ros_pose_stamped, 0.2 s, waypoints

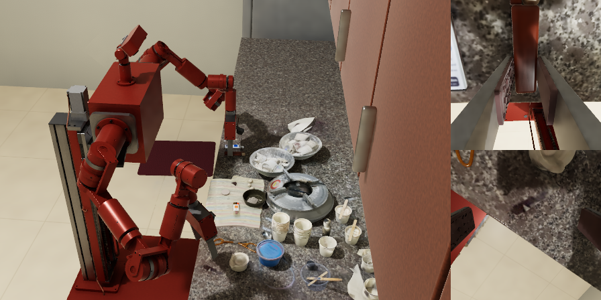R 316 -405 105, 21 5 -98, 60 -80 9, 94. L 332 212 31, 1 -10 -100, 7 -99 10, 19. Camera 495 -1560 1254, -8 82 -56, 99 10 0
right_pose: {position: {x: 0.3163, y: -0.4048, z: 0.1054}, orientation: {x: 0.942, y: 0.318, z: 0.109, w: 0.011}}
right_gripper: {position: 0.0940}
left_pose: {position: {x: 0.3322, y: 0.2116, z: 0.0306}, orientation: {x: 0.998, y: 0.035, z: 0.002, w: 0.049}}
left_gripper: {position: 0.0192}

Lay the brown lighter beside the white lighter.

right_pose: {position: {x: 0.3165, y: -0.4046, z: 0.1055}, orientation: {x: 0.942, y: 0.318, z: 0.110, w: 0.010}}
left_pose: {position: {x: 0.3319, y: 0.2119, z: 0.0305}, orientation: {x: 0.998, y: 0.035, z: 0.003, w: 0.050}}
left_gripper: {position: 0.0136}
